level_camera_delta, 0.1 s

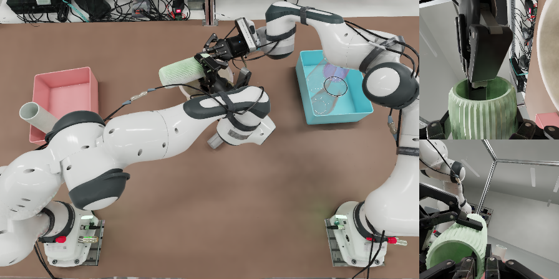R -50 748 590, -87 -20 -45, -38 -31 87, 9. L -65 753 559, -64 3 77, -14 98 -15, 73. Camera 1057, -2 94 35, 100 2 0

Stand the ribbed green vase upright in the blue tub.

R484485494521502483491 L485492498520502485459
